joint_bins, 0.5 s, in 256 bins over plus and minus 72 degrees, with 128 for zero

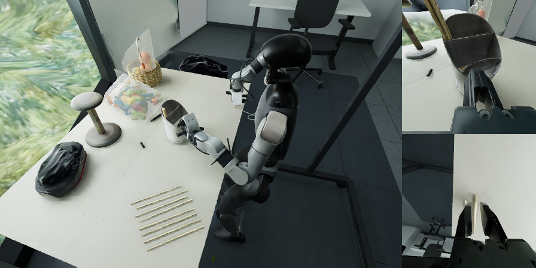R joints -48 -95 79 -24 -4 21 55, 171 -299 22, -3 -17 -98, 97 22 -7, 14. L joints -20 26 -13 -19 -26 37 -14, 357 41 117, 76 -60 -23, -62 -79 1, 0. Camera 77 655 757, 21 -66 -72, -95 -30 0

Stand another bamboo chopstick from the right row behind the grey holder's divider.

129 130 129 129 127 129 127 0 128 128 128 128 128 129 128 0
